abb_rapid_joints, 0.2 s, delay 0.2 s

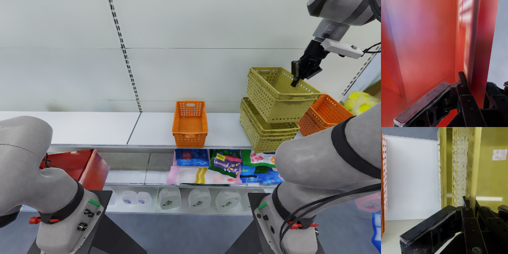R joints -3 -15 -16 -128 7 105 -26, 418 -487 308, -9 23 -97, -8 97 23, 5. L joints -77 -59 163 -143 14 196 -9, 156 698 -202, 32 -8 -94, -95 0 -32, 15. Camera -208 -53 638, 73 2 -69, 2 -100 -1
T_ROB_R: MoveAbsJ [-2.9,-15.1,-16.5,-127.6,6.7,104.6,-25.9], vmax, fine, tool0;
T_ROB_R: g_MoveTo 5.3;
T_ROB_L: MoveAbsJ [-77.1,-58.7,163.0,-143.3,13.6,196.3,-9.0], vmax, fine, tool0;
T_ROB_L: g_MoveTo 15.5;

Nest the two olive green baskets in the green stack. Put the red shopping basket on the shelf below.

T_ROB_R: MoveAbsJ [-2.9,-15.9,-16.4,-128.3,7.1,104.8,-25.8], vmax, fine, tool0;
T_ROB_R: g_MoveTo 0.0;
T_ROB_L: MoveAbsJ [-89.9,-58.3,156.1,-144.4,-7.1,205.0,-6.0], vmax, fine, tool0;
T_ROB_L: g_MoveTo 0.0;
